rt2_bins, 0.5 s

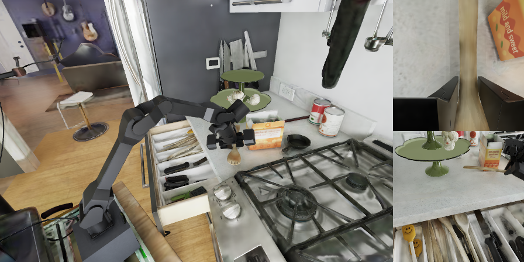R 544 -76 36, 48 9 -87, 57 -79 23, 17. Camera 46 -485 544, 51 67 -54, 76 -65 -9

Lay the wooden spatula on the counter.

0 130 127 121 128 128 128 255
